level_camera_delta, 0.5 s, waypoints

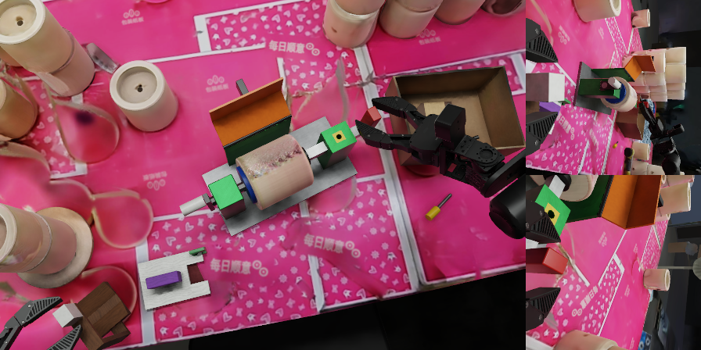R 222 851 348, -69 47 55, 62 -1 78, 56. L -357 829 -54, 72 32 62, 66 -1 -75, 60. Camera 1021, 0 97 25, 100 0 0

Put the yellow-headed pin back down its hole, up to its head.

R500500500500500500499 L489450491500500500501
